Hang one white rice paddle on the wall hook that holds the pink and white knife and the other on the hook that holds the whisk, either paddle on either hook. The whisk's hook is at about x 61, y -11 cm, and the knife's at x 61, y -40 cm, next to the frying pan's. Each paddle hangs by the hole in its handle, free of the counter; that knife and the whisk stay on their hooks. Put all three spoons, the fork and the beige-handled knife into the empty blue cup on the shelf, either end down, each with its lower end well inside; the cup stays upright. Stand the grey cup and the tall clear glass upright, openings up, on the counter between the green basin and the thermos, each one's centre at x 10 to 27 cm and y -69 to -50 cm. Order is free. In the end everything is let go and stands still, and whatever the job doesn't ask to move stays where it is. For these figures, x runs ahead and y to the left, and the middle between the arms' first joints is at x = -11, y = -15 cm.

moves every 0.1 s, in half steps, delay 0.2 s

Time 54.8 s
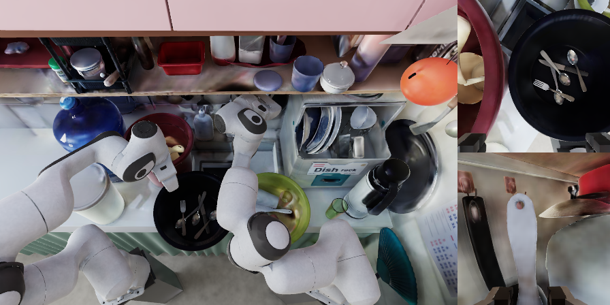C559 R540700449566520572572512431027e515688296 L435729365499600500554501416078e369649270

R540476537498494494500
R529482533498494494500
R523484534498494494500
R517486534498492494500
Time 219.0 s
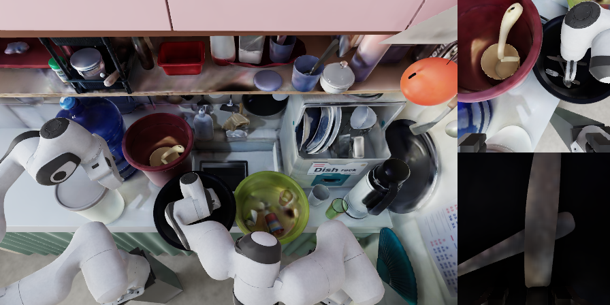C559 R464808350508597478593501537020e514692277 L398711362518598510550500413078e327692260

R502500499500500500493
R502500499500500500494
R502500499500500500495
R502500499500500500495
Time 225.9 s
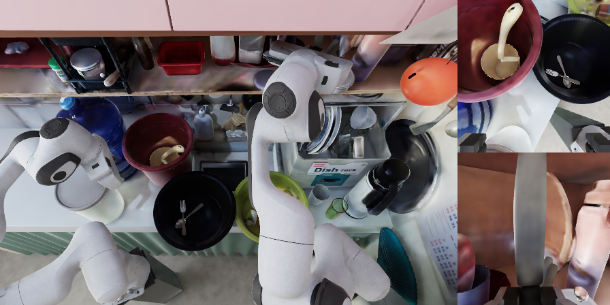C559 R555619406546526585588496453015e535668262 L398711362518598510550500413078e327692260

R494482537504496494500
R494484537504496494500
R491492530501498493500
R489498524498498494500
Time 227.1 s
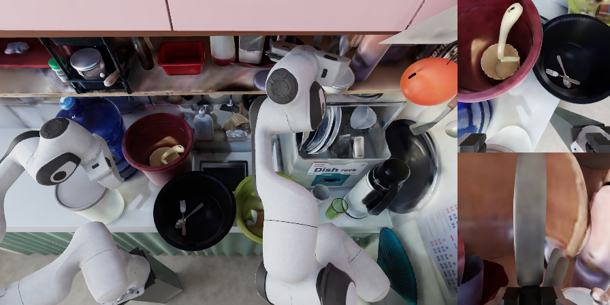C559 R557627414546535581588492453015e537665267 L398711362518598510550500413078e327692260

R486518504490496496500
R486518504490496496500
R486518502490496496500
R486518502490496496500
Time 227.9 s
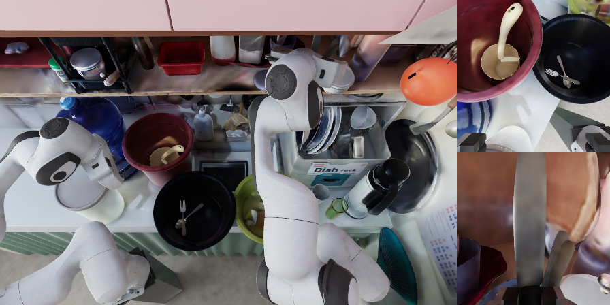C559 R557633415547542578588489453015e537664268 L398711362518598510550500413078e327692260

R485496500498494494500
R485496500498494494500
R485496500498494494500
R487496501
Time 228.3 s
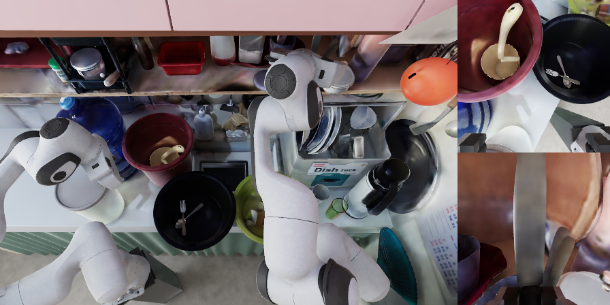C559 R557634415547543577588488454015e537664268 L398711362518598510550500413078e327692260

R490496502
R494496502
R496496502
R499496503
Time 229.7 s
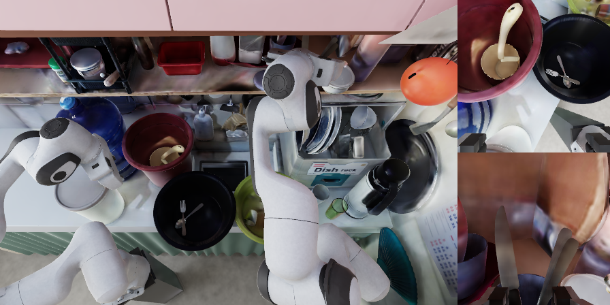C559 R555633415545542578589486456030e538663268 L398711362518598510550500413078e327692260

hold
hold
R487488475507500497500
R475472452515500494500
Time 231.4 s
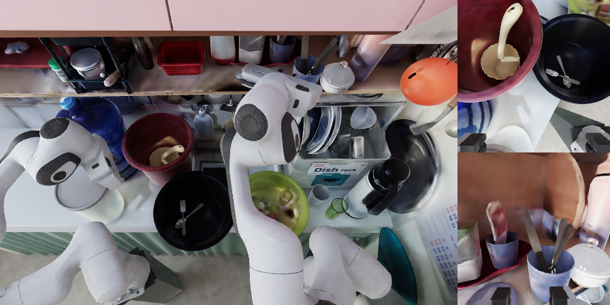C559 R534632392538539584590504457030e535676250 L398711362518598510550500413078e327692260

R463578455487498536500
R468576461488500533500
R465580465486500534500
R465584465484500535500e536502461
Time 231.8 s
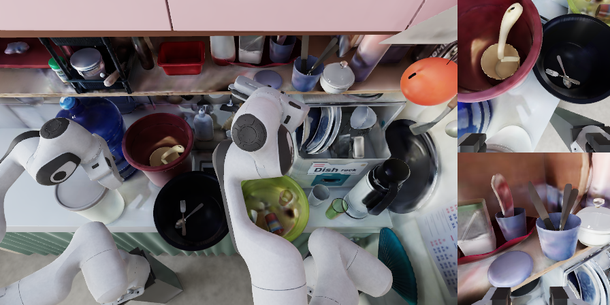C559 R527642386529550581589517458030e538678245 L398711362518598510550500413078e327692260

R471578467485500532500e535500465
R468582466484500533500
R465586469483500536500
R469578474484500533500
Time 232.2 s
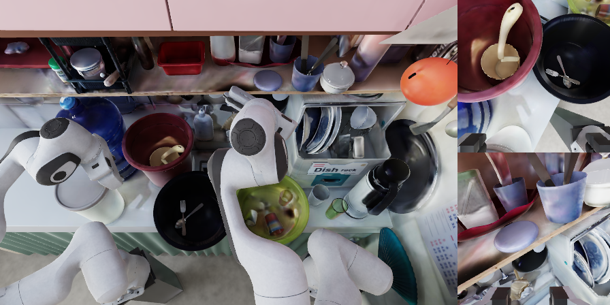C559 R521651383522559577586527456030e540678242 L398711362518598510550500413078e327692260

R468582475482500534500
R466586475480500535500
R470578476481500532500
R468582475480500535500
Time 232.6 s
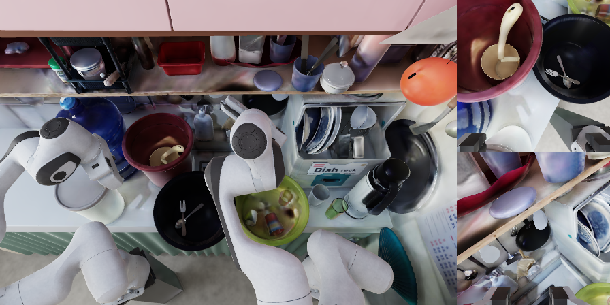C559 R515664380511570571579537452030e543678239 L398711362518598510550500413078e327692260

R465584474479500537500
R468578477482500534500
R468582477480500535500e553472486
R466586475480500535500e554468488
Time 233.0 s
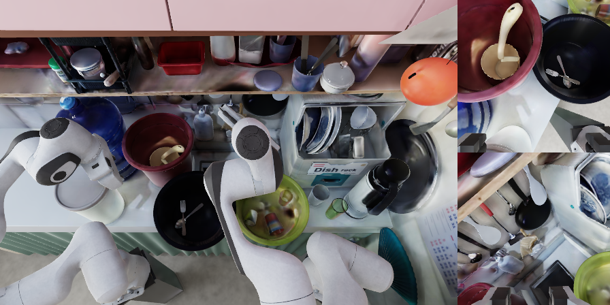C559 R508675377499577564572544447030e546677238 L398711362518598510550500413078e327692260

R469578478482500534500
R465580480483500536500
R464584481483500537500
R470576485486500534500
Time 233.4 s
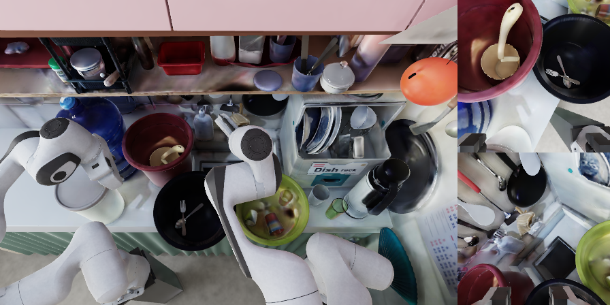C559 R503686373487583555565549442030e550674237 L398711362518598510550500413078e327692260

R469580483485502532500
R466584482484504533500
R466580482484504533500
R466584482483504531500
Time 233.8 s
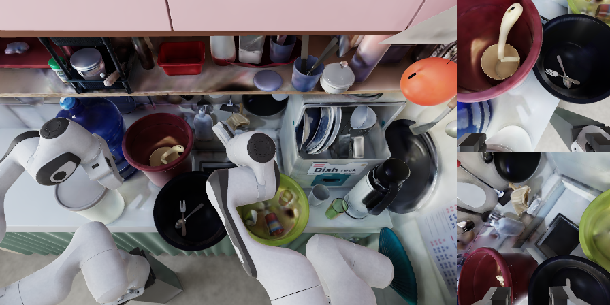C559 R496697371473584546556553436030e554671238 L398711362518598510550500413078e327692260

R465586480483506531500
R464586481482508529500
R463590479481510528500
R461590480480510526500e531448543
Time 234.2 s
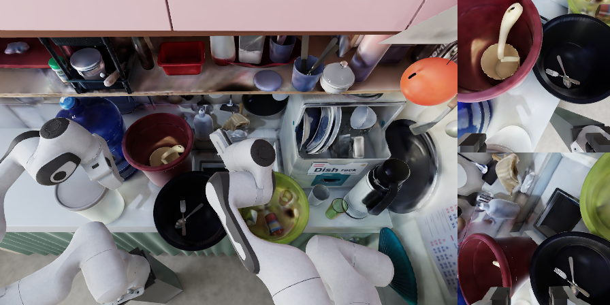C559 R489708368461584538547554430030e556668240 L398711362518598510550500413078e327692260

R461592480480510526500e528446551
R474570485484508520500
R474570485484510518496
R471572484483512516500
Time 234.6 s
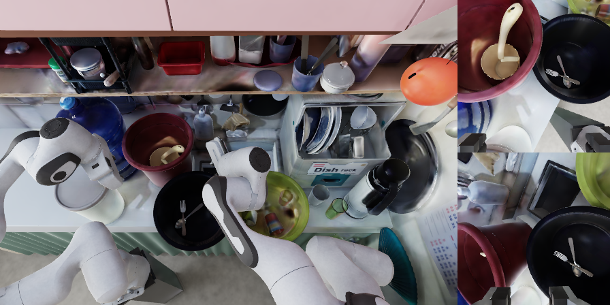C559 R482720365452582531538551423030e557663244 L398711362518598510550500413078e327692260

R466582482481514517500
R476568489486512513505
R475570493485512511500
R470570495483514511500
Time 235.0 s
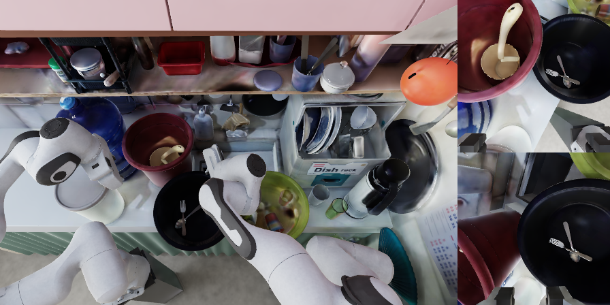C559 R476730361447581524531545416024e557659251 L398711362518598510550500413078e327692260

R461578495481516512500
R471562497486512508500
R468562496486512508495
R465562495484514509495
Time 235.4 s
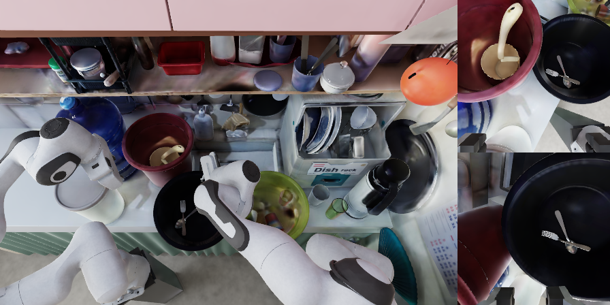C559 R470741359444580519523538410024e554657257 L398711362518598510550500413078e327692260

R459572491482516510500e465496561
R472558495488512507506e472498547
R472560495488512507500
R470562495486512508500
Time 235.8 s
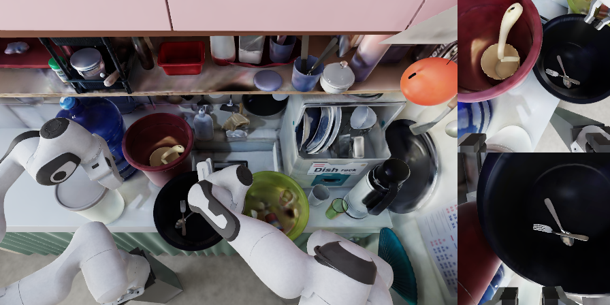C559 R464751357441579514516528405018e548657264 L398711362518598510550500413078e327692260

R464574491484514509500
R474562496491510504500
R472566496491508504495
R471574497489510505495
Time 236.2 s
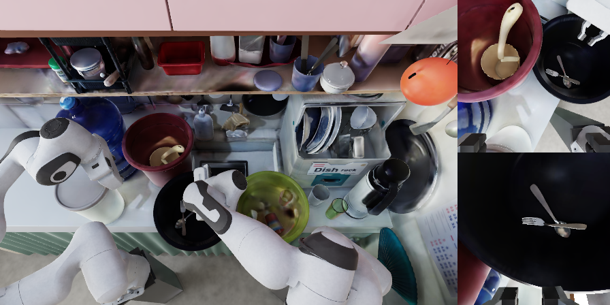C559 R458759354436577509508518402018e543659268 L398711362518598510550500413078e327692260

R466584497487510505500
R477576501492508501505
R480572504495508498500
R483564505497508497500
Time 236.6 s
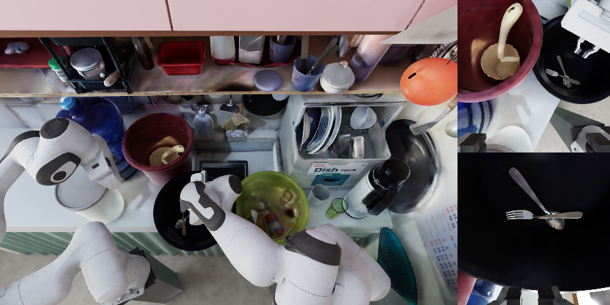C559 R452766352432574505503510401012e537663270 L398711362518598510550500413078e327692260

R484558503495508498500
R486554504497508497500
R492548506497508497500e464546483
R495542509498506496500
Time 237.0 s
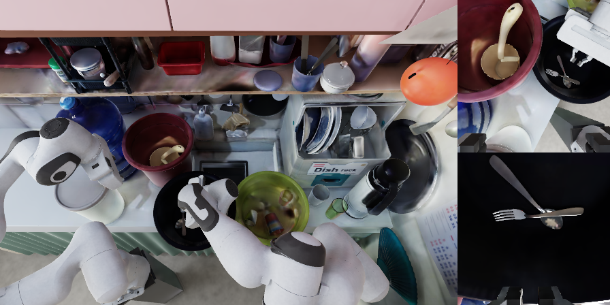C559 R448774350431572503500504400012e531668270 L398711362518598510550500413078e327692260

R499540509500506496500
R499538509500506496500
R501538506500506496500
R501538506500504496500
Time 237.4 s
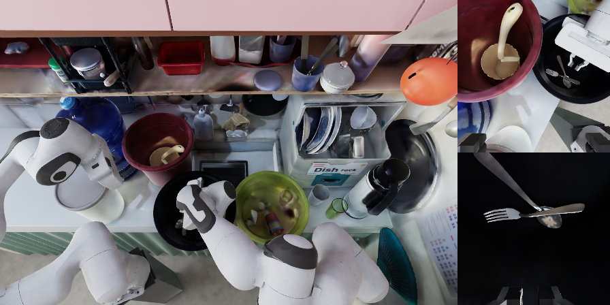C559 R445777350429571502498501400012e529672270 L398711362518598510550500413078e327692260

R503532507500504496500
R507526510502504495500
R509522511504504494500
R511520511504502494500
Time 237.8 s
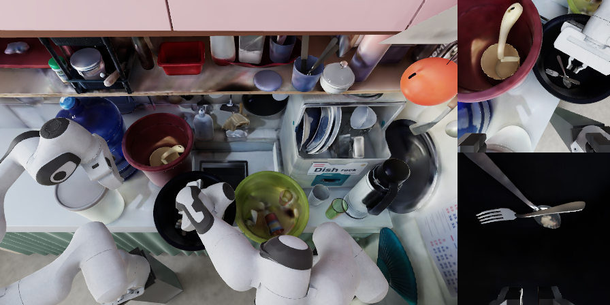C559 R444779349429570501497498400012e527674270 L398711362518598510550500413078e327692260

R513520510504502494500
R513520510504502494500
R512518508504502494500
R509514505502502495500
R505506502
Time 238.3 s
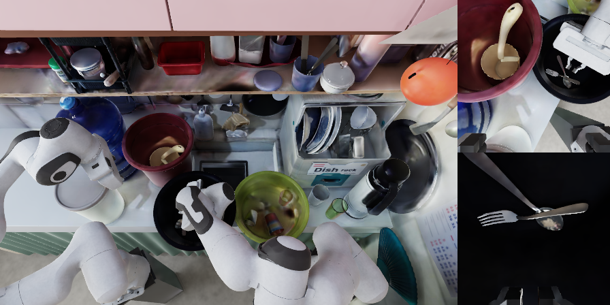C559 R445781350430571502496499400012e526675269 L398711362518598510550500413078e327692260

hold
R499496498
R499494498
R499494498
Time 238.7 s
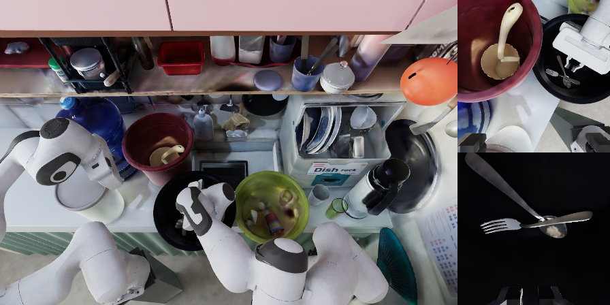C559 R445782351431572503496500400012e525676269 L398711362518598510550500413078e327692260

R502496499
R502496499
R502496499
R502496499
R502496499
R502496499
R502498499
R504498498
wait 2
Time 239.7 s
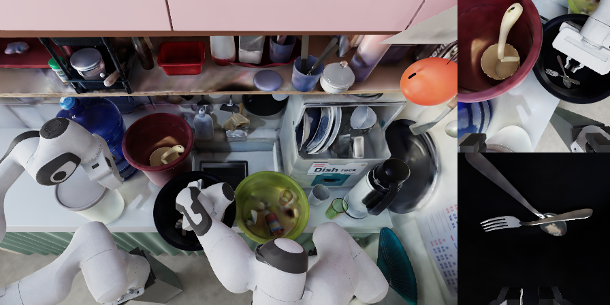C559 R445782351431572503496500400012e525676269 L398711362518598510550500413078e327692260

hold
hold
R489526500500500500495
R474552500500500500495
R466568501
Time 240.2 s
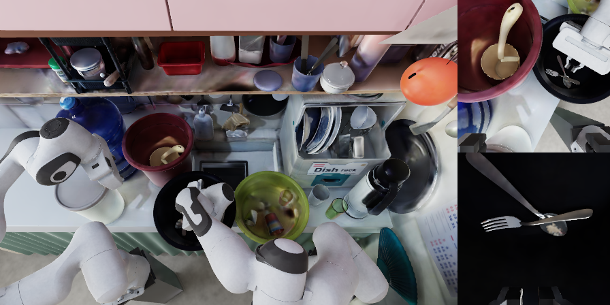C559 R445782351431572503496500400004e525677269 L398711362518598510550500413078e327692260

R455588506500500500506
R452594514503500501505
R456582519503500501505
R459576517503500501505
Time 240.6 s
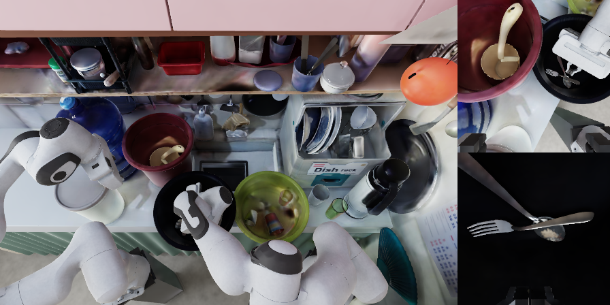C559 R442788349431573502496499400002e523680268 L398711362518598510550500413078e327692260

R461566516501500502505
R464558513500500504505
R471546513500500504505
R477544512500500504505
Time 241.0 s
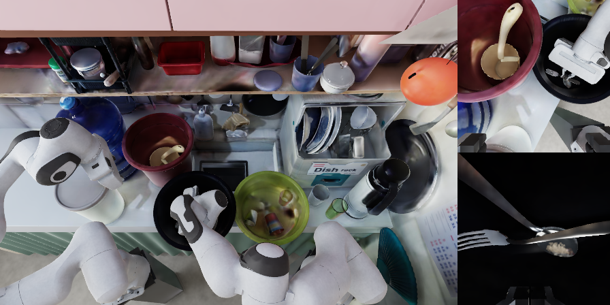C559 R438797349432573503496501400002e518688268 L398711362518598510550500413078e327692260

R481540512499500503505
R483540511499500503505
R486540513498500505505e482542508
R486540513498500505505
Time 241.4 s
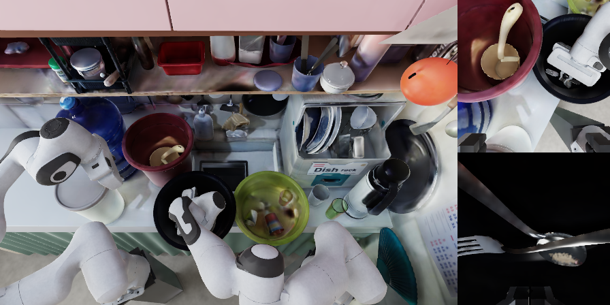C559 R437800349432574503496501400002e516692269 L398711362518598510550500413078e327692260

R488542512498500505505
R487538510498498505505
R486532508498498505505
R486526508498498505505
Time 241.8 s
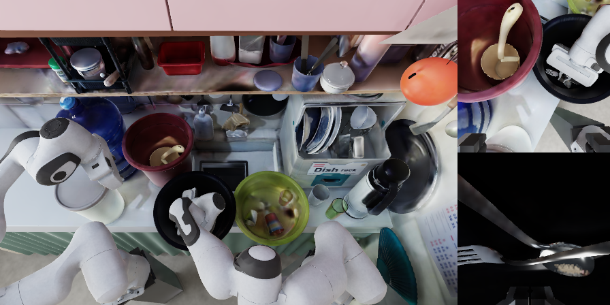C559 R437803350432574504495501400002e516694268 L398711362518598510550500413078e327692260

R486522508498498505505
R488520507498498505505
R488520507498498505505
R491520508497498503505
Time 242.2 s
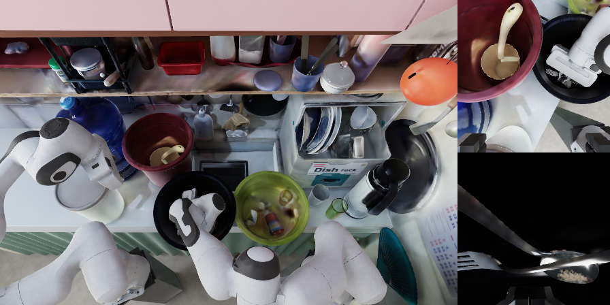C559 R437804350432573504495501400002e515696268 L398711362518598510550500413078e327692260

R494516507499498503505
R496508506501498502505
R496500502503498501505
R498496496502498499505
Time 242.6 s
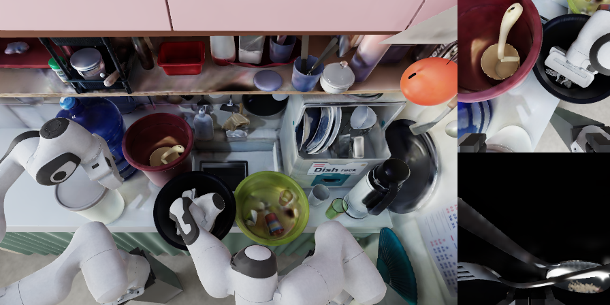C559 R436807351431572503496500400002e514698269 L398711362518598510550500413078e327692260

R500494496500500500505
R503496497500500500505
R503496497500500500505
R503496497500500500505
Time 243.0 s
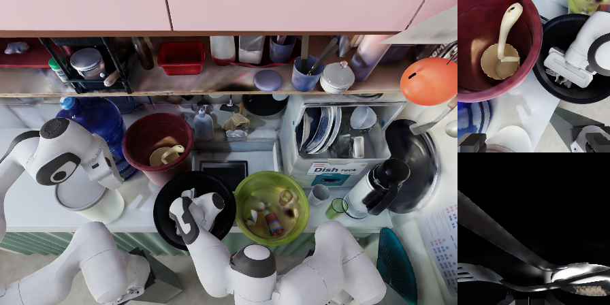C559 R435807351431572503497500400002e514699270 L398711362518598510550500413078e327692260

R503496497500500500505
R503496497500500500505
R503496497500500500505
R503496497500500500505
R519496498498500490505
R535496500498500481505
R549496503497502473505
R556494504498504470505
R557492506497506468505
R559492505499506468505
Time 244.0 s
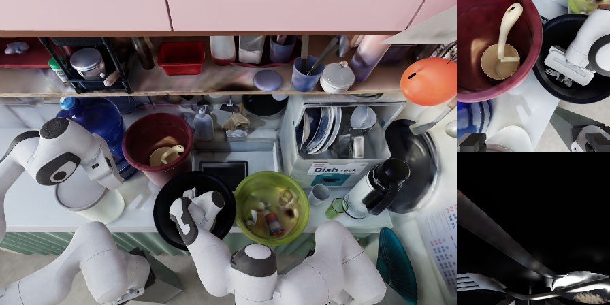C559 R440807351438578501499500400002e514697270 L398711362518598510550500413078e327692260

R559492505499506468505
R560492507501506467505
R560494507501506467505
R560494507500506465505
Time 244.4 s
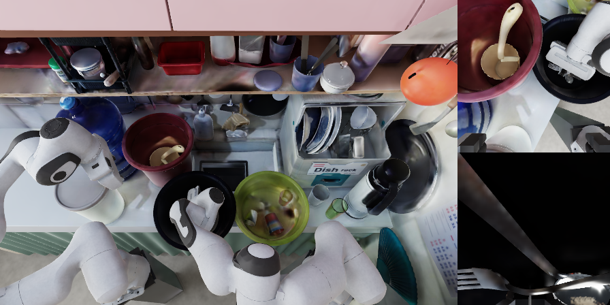C559 R447807352450586500499500400002e515694270 L398711362518598510550500413078e327692260

R542470506501506476505
R523446503500506485505
R510424498501502491505e527460476
R504414494499498494505e531452476
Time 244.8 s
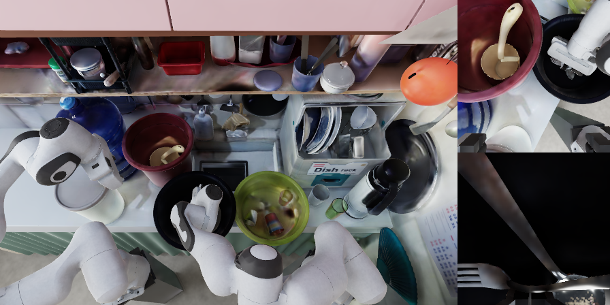C559 R453805353461592501499500400002e517692268 L398711362518598510550500413078e327692260

R507428486501482493508
R514448481501468493508
R518470481502456490509
R523482482504450490506
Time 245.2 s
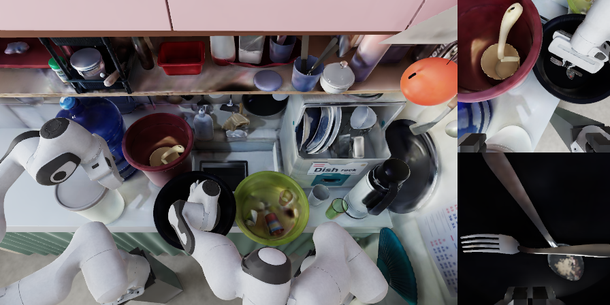C559 R452795352463593500506503400008e520687266 L398711362518598510550500413078e327692260

R522486484507446491509
R522486484507446491506
R519484483507444491509
R519482483507444491507
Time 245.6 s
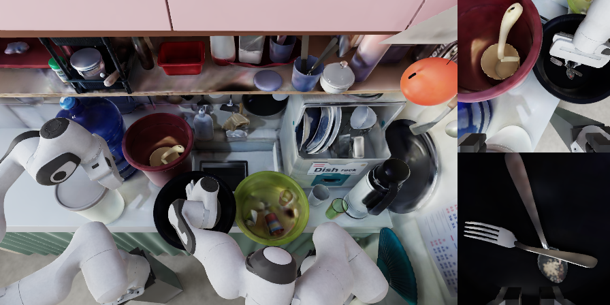C559 R454793350467594494532505405016e521684266 L398711362518598510550500413078e327692260

R519482483505444491510
R519482483505444491506
R519482483507444491509e509494490
R520482485507444491506e507496486
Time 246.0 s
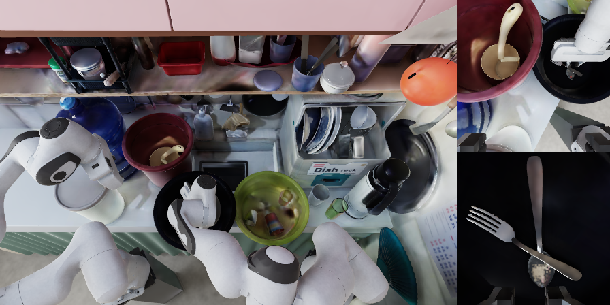C559 R456792348472595488557507418026e522683266 L398711362518598510550500413078e327692260

R518484486507446491509
R518486486509446490506
R519486488509446490510
R519486488509444490507
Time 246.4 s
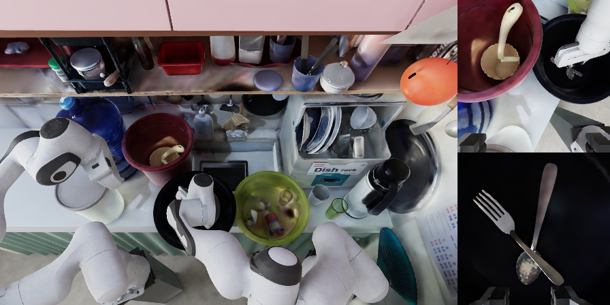C559 R457790345479597485578507437035e523682265 L398711362518598510550500413078e327692260

R517484489509444490509
R514482487507444491506
R514482487507444491509
R512480488507444491506
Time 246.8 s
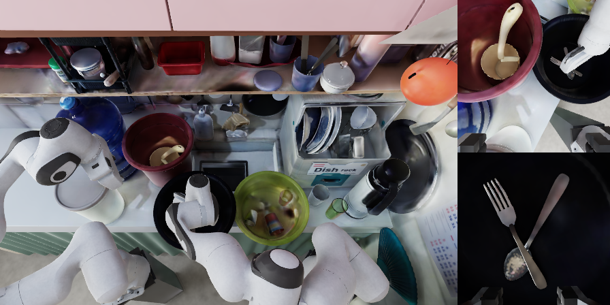C559 R459789343487598484592506462045e524681264 L398711362518598510550500413078e327692260

R512480488507444491509
R511480489509446490507
R511480491509446490510
R513482490509444490506
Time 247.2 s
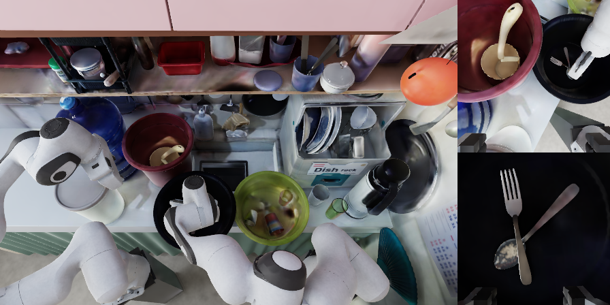C559 R461788341494599485599504490055e525680263 L398711362518598510550500413078e327692260

R510484493506460493500
R508486499504478494500
R506488504502490495500
R507490506502496495500
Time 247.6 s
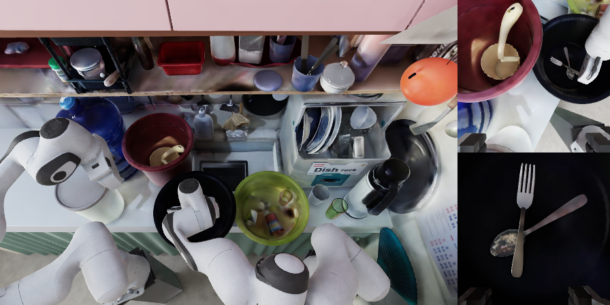C559 R461787339500599487599502512060e526680261 L398711362518598510550500413078e327692260

R507490506
R507490506
R504490505
R501494502
